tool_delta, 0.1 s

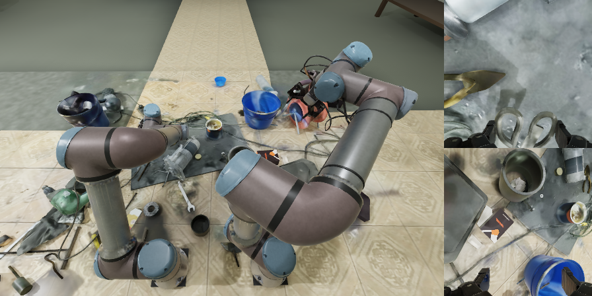R 319 532 651, -23 92 33, -71 -39 59, 87. L -395 884 797, -20 94 26, -78 1 -63, 73. Camera 948, 0 77 63, 100 0 0

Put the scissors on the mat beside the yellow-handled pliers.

R500500500 L496499503500499503459
